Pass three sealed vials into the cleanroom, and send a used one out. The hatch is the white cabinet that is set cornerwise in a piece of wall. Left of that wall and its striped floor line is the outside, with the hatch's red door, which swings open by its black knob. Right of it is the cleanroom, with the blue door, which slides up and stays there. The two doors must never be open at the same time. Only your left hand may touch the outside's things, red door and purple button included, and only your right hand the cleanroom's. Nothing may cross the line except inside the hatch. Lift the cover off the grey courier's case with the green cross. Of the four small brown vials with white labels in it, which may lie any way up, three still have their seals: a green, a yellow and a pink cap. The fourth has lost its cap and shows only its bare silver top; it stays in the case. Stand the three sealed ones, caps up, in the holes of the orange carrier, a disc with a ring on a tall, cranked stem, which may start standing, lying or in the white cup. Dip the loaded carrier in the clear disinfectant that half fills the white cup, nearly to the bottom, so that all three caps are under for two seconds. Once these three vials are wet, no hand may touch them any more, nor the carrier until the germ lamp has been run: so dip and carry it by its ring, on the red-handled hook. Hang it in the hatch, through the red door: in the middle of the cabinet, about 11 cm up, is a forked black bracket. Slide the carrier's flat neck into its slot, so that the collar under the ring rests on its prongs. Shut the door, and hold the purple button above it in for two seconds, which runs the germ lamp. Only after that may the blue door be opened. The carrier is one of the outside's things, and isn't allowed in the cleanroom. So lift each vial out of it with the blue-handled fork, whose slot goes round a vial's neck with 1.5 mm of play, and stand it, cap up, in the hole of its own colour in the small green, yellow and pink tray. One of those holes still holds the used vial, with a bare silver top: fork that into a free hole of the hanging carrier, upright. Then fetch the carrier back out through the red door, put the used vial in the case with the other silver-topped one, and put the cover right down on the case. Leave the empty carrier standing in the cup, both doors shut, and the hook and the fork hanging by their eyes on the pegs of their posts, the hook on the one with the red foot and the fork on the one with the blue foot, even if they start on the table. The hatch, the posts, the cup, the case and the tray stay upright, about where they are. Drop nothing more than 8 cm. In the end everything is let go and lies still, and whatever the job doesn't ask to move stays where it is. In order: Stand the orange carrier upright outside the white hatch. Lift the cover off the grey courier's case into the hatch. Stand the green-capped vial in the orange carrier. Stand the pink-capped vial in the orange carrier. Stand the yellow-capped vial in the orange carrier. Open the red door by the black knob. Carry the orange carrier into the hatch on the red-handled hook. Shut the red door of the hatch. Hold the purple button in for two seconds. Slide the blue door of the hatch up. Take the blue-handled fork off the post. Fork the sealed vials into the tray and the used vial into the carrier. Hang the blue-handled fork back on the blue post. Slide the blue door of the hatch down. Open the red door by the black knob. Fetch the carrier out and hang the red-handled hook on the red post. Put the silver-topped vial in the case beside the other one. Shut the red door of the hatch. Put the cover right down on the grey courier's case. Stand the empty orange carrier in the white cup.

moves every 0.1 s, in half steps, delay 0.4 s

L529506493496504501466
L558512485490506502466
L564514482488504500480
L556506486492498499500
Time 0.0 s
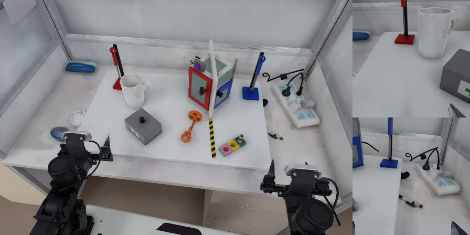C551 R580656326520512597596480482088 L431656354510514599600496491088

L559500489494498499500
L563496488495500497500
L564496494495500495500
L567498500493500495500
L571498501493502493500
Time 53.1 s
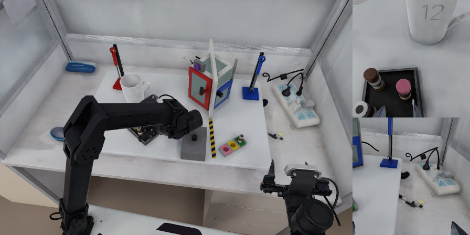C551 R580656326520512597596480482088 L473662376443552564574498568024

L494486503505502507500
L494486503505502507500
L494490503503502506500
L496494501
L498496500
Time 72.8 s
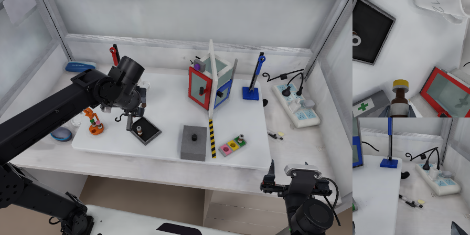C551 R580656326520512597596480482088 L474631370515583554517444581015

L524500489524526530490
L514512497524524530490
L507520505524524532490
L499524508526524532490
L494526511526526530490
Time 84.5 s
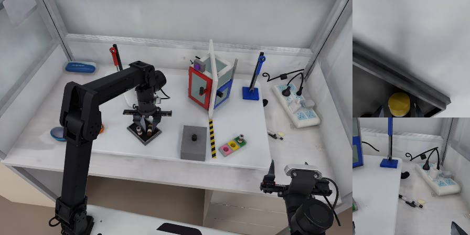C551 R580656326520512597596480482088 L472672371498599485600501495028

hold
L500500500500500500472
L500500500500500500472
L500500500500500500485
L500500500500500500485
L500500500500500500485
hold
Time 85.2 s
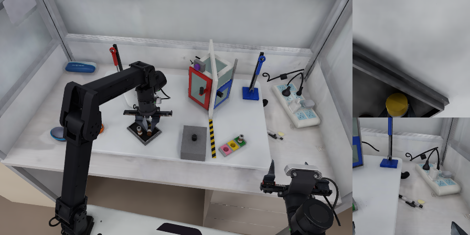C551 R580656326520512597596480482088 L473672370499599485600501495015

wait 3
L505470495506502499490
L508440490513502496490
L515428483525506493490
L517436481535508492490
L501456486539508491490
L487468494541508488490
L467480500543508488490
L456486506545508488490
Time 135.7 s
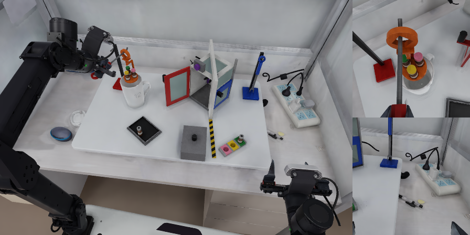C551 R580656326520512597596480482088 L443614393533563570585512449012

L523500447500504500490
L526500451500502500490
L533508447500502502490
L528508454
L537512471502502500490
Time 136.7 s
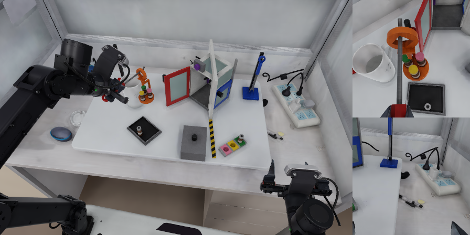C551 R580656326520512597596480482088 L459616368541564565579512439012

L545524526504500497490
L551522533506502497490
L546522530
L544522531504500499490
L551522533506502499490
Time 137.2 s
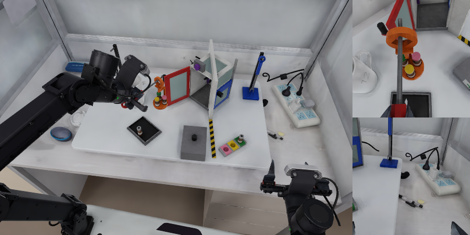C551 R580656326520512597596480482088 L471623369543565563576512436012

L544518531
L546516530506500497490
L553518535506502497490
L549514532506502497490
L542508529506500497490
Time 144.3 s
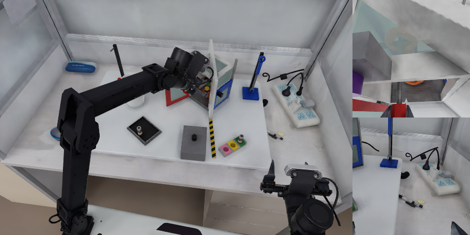C551 R580656326520512597596480482088 L516643401550561562570512430012

L468496471
L463498466
L463502464
L466502470
L481500483
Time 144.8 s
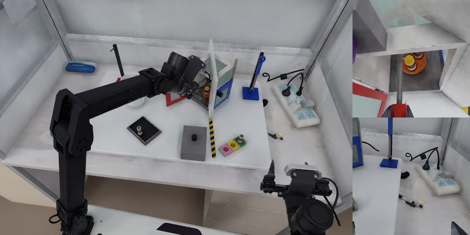C551 R580656326520512597596480482088 L513645397550561561570512430012

L485502484
L483504483
L480504481
L485502484
L487502486
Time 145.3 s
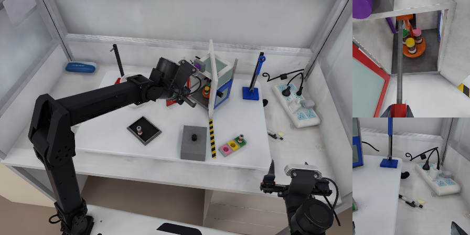C551 R580656326520512597596480482088 L506645391550561562571512430012

L488502488
L485504486
L486504488
L492504491
L497504494
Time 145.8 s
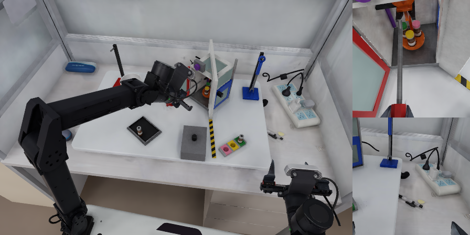C551 R580656326520512597596480482088 L503645388550561562571512431012

L497504496
L497504496
L497504496
L497504496
L497502496
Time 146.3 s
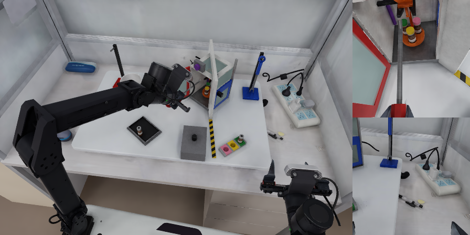C551 R580656326520512597596480482088 L501645387550561562571512431012

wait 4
L478522500498504498490
L456542502495508497490
L444550506495510497490
L469526506499508496490
L487526486499512494490
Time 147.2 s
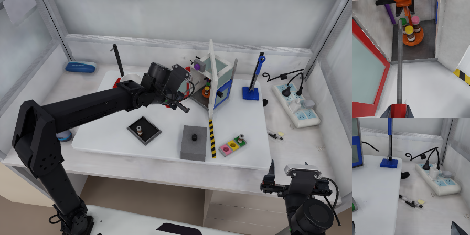C551 R580656326520512597596480482088 L500646385552561560569511429012

L492538469497516492490
L485552464495514493490
L502546455497512492490
L521534447499512492490
L529528448497512492490
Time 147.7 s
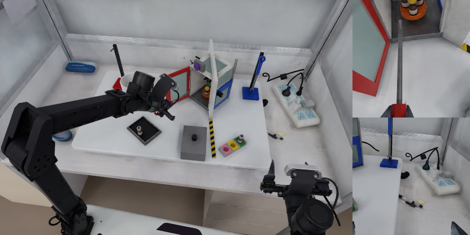C551 R580656326520512597596480482088 L490657383557563553565505424012

L520518466497508494490
L514518475499506494490
L514520479499504494490
L514522479497504496490
L513518483
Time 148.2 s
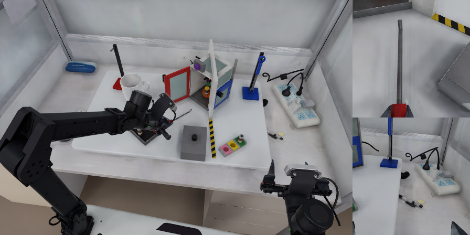C551 R580656326520512597596480482088 L491667372563563545558501419012

L510516488
L505516495
L502518502
L503520504
L503520504
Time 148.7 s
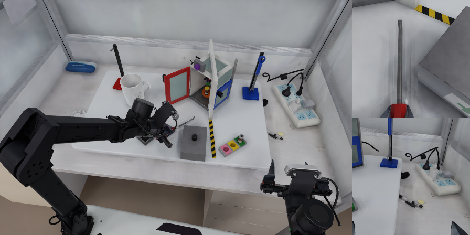C551 R580656326520512597596480482088 L493671367566563542555499417012

L502518502
L500514502
L500508502
L502504502
L500504502
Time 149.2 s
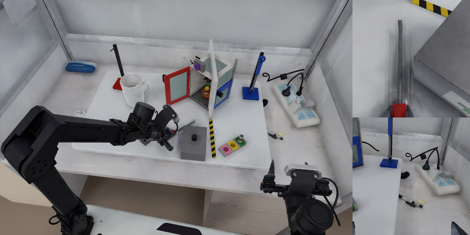C551 R580656326520512597596480482088 L493675367566562542555499417012

L500504502
L500504502
hold
hold
hold
hold
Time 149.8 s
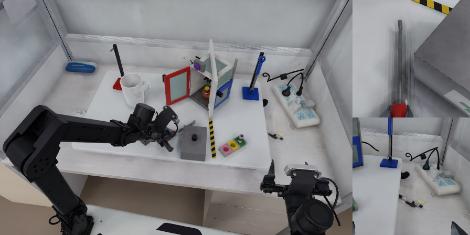C551 R580656326520512597596480482088 L494675367566562543555499417012

L500500500500502498521
L500500500500502498521
L502500498500502500516
L501502496
L502502498
L500504498
hold
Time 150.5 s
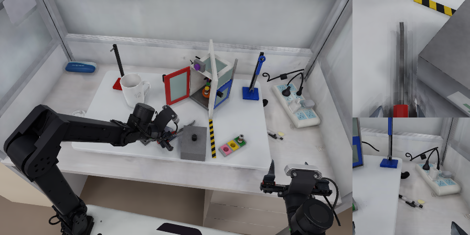C551 R580656326520512597596480482088 L494675367566562543556498417030

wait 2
L491472494
L482442491
L480410512503510495500
L479400532503520493500
L474408556503528493500
L472420568503534493500
L475444566503532493500
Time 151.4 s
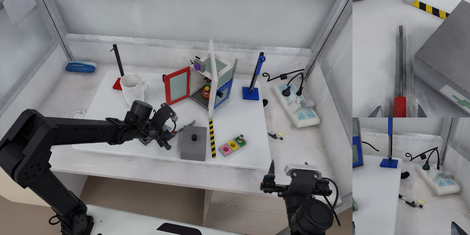C551 R580656326520512597596480482088 L492669366567562542555498416031

L479462553501528496500
L482466548501526496500
L489476528501518496500
L489476530501518496500
L488468545501522494500
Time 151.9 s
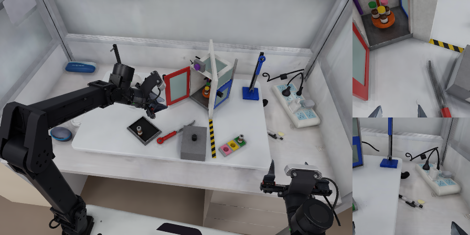C551 R580656326520512597596480482088 L484649385578556529536497407031

L483464550503522493500
L483478532501516496500
L488486523499514496500
L494486521501514494500
L490488524501512494500
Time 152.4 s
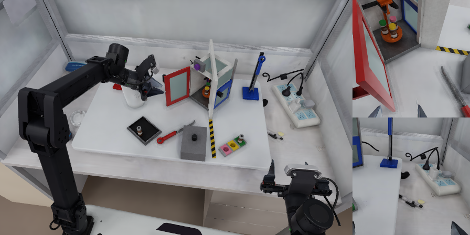C551 R580656326520512597596480482088 L482643396583553519524498403031

L489488520499510496500
L494490513499510496500
L496490509499508496500
L499492506499508496500
L497490507499506496500
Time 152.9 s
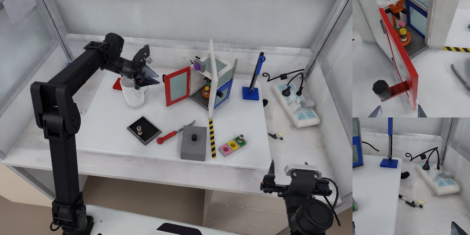C551 R580656326520512597596480482088 L478640404586550512515498401031

L495490507499506496500
L495490507499506496500
L498494502
L499496496
L499494496
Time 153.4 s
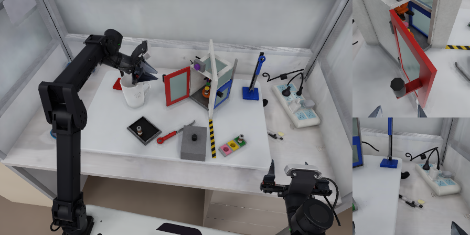C551 R580656326520512597596480482088 L477639408586550508510499400031

L501492496
L501492496
L501492496
L502494498
hold
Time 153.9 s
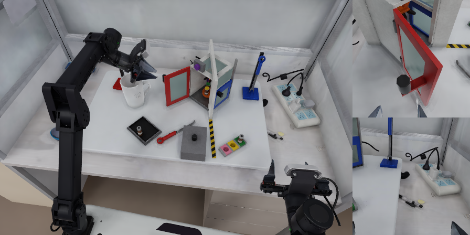C551 R580656326520512597596480482088 L476639409587549507509499400031

hold
hold
L514510501
L527518501
L529516503
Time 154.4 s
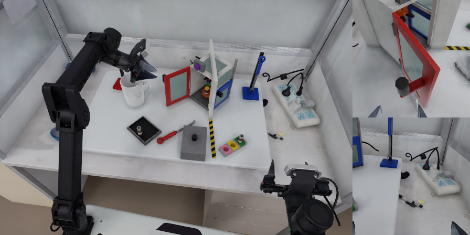C551 R580656326520512597596480482088 L476638409587548506508498400031

L525508504
L517508505
L515510505
L511504504
L511504504
L511506504
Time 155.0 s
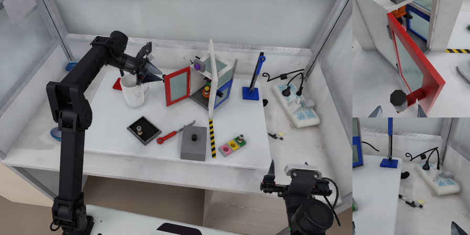C551 R580656326520512597596480482088 L482642409588547505507497400031

L513506504
L511504504
L505502505
L501500504
L499500504
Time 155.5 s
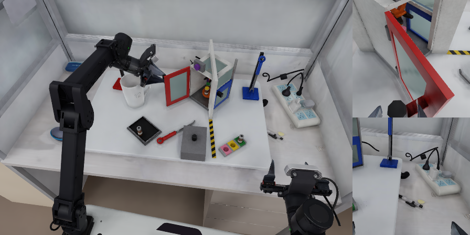C551 R580656326520512597596480482088 L484644409588547505507497400031

L499500504
hold
hold
hold
hold
L500498500502498500468
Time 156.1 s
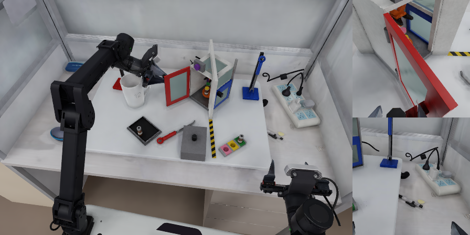C551 R580656326520512597596480482088 L486644409588547505507498400031

L500498500500498500468
L500498500500500500482
L500498500500500500486
L500498500500500500486
L500498500500500498486
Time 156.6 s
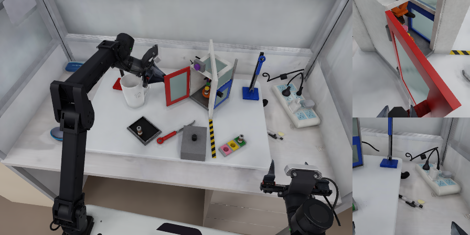C551 R580656326520512597596480482088 L485645410587548507508498400015

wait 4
L507498474500494498490
L515498450500488498490
L526500442500482500490
L531500450500480500490
L537498457500478500490
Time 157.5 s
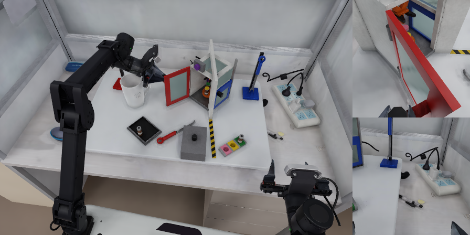C551 R580656326520512597596480482088 L486645409587549507509499400015

L544498461500478500490
L549498467498480500490
L555498470498482500490
L563498476500480500490
L564498484500480500490
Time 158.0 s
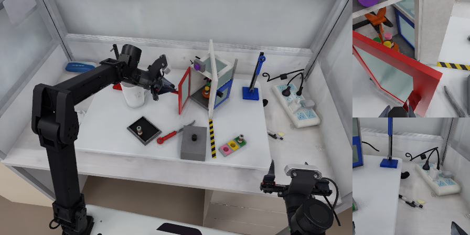C551 R580656326520512597596480482088 L494645395586548518522499402015

L541498492500488500490
L536498497500490500490
L541496501500492498490
L543498500500492498490
L535498504500492498490
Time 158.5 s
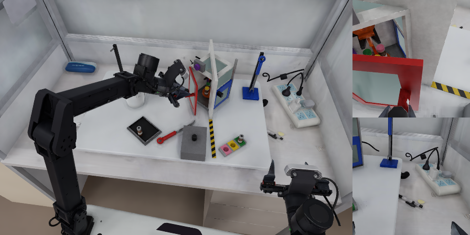C551 R580656326520512597596480482088 L507645390582549531536499407015

L531498504500492498490
L529496505502494498490
L519498505
L517498505502498498490
L521498506502496498490
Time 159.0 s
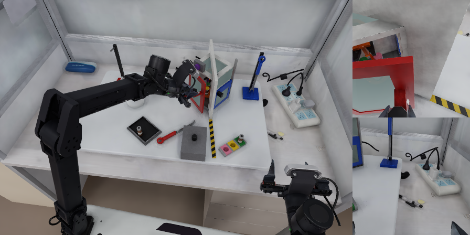C551 R580656326520512597596480482088 L514645390579549536542499409015

L524496508
L522496510502494500490
L518496509
L511498506
L507498503
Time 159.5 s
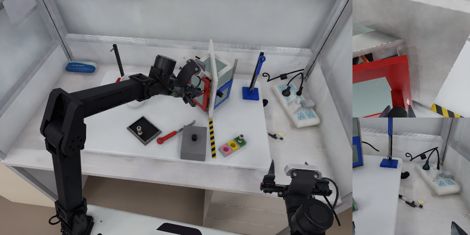C551 R580656326520512597596480482088 L518645391578549539545499411015

L505498503
L505498503
L505498503
L504498501
L502498502
L502498502
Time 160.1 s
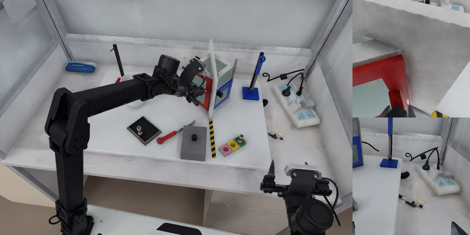C551 R580656326520512597596480482088 L520645392578549540546499411015

L502498502502500500516
L502498502502500500516
L502498502502500500513
L494506503
L493508505
L494508503
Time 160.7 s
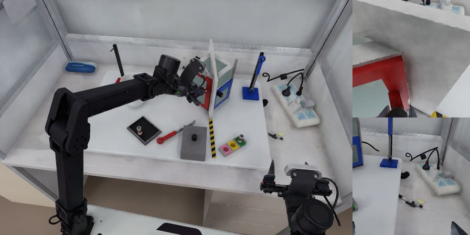C551 R580656326520512597596480482088 L521644392578548540546499411022

L496508501
L496506501
L498506500
L480492489
L462480481
